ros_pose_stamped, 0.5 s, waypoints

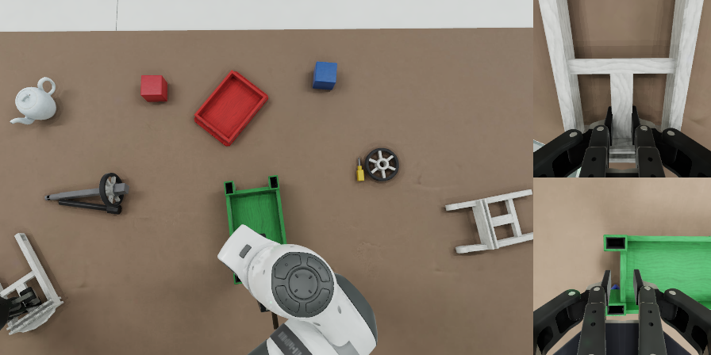R 354 24 133, -10 18 -98, 99 12 -7, 29. L 270 536 31, -7 -4 -100, 54 -84 -1, 21. Camera 454 0 873, 12 0 -99, -1 -100 0
right_pose: {position: {x: 0.3538, y: 0.0241, z: 0.1331}, orientation: {x: -0.661, y: -0.744, z: -0.035, w: 0.095}}
right_gripper: {position: 0.0290}
left_pose: {position: {x: 0.2703, y: 0.5359, z: 0.0310}, orientation: {x: 0.959, y: 0.282, z: -0.040, w: 0.008}}
left_gripper: {position: 0.0210}

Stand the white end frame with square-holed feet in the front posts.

right_pose: {position: {x: 0.3553, y: 0.0259, z: 0.1338}, orientation: {x: -0.662, y: -0.742, z: -0.034, w: 0.098}}
right_gripper: {position: 0.0289}
left_pose: {position: {x: 0.2679, y: 0.5357, z: 0.0633}, orientation: {x: 0.959, y: 0.281, z: -0.026, w: 0.006}}
left_gripper: {position: 0.0000}
